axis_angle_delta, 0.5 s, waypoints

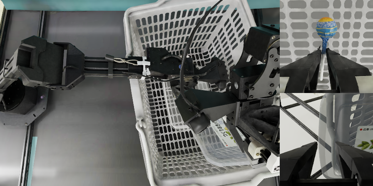R -162 -184 323, -70 -18 -69, 68 13 -72, 20. L 36 -107 39, 3 -9 -100, -98 -18 -1, 6. Camera -135 1 684, 24 4 -97, 2 -100 -4

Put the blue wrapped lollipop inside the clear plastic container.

right rotation: 0.53 0.77 -0.35 0.1; gripper: 0.0
left position: 0.1 0.0 0.5; rotation: -0.18 -0.01 0.98 0.5; gripper: 2.2
